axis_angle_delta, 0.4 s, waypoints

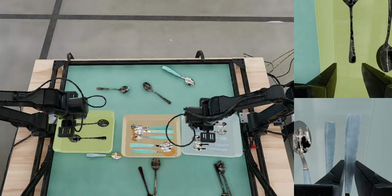R 25 -249 47, 12 -1 -99, 99 -5 12, 11. L 36 319 101, 12 -2 -99, -99 0 -12, 30. Camera -290 -16 1016, 42 2 -91, 0 -100 -2

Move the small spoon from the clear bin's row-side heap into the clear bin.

right position: 0.0 0.0 -1.8; rotation: -0.09 -0.23 -0.97 0.3; gripper: 0.0
left position: 0.0 0.0 0.0; rotation: 0.00 -0.95 0.30 0.8; gripper: 3.0
